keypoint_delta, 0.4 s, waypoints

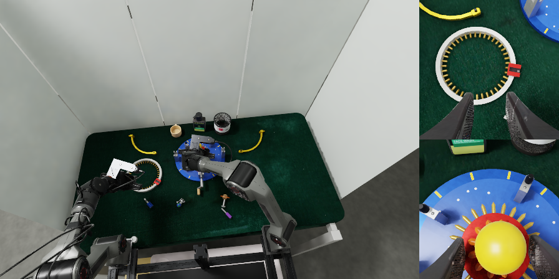R -64 961 538, 11 77 62, 99 -1 -17, 57. L -332 869 366, 16 82 55, 95 1 -30, 29. Camera 1051, -1 85 53, 100 1 0

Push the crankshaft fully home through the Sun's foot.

R495467467504503495495503498 L500500500505500498496500501
